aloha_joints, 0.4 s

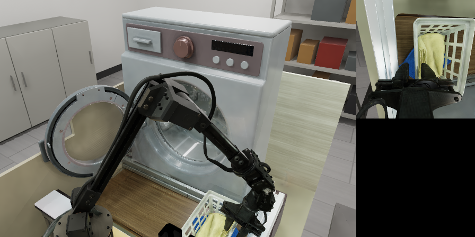R joints -44 33 17 15 53 -56, 241 -189 67, -1 27 -96, -2 96 28, 22. Camera -186 -326 599, 72 49 -50, 56 -83 0
[-0.762, 0.568, 0.300, 0.270, 0.928, -0.982, 0.39]

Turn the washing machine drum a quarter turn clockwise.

[-0.828, 0.437, 0.308, 0.360, 0.969, -1.074, 0.40]
